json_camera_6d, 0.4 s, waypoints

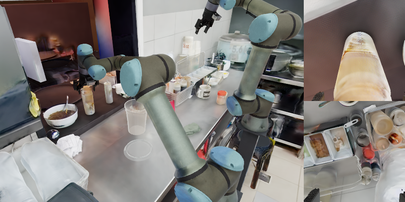R 345 -483 1393, -22 67 71, -82 27 -51, 87. L -404 -60 1213, -23 64 73, -83 26 -49, 85. Camera 732, 0 -88 -48
{"right": {"position": [0.345, -0.483, 1.393], "rotation": [0.533, 0.692, -0.487, -0.818, 0.274, -0.506], "gripper": 0.087}, "left": {"position": [-0.404, -0.060, 1.213], "rotation": [0.504, 0.721, -0.475, -0.834, 0.263, -0.486], "gripper": 0.085}}

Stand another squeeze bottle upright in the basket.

{"right": {"position": [0.345, -0.482, 1.393], "rotation": [0.534, 0.692, -0.486, -0.817, 0.274, -0.508], "gripper": 0.088}, "left": {"position": [-0.403, -0.060, 1.214], "rotation": [0.504, 0.721, -0.475, -0.834, 0.263, -0.485], "gripper": 0.045}}
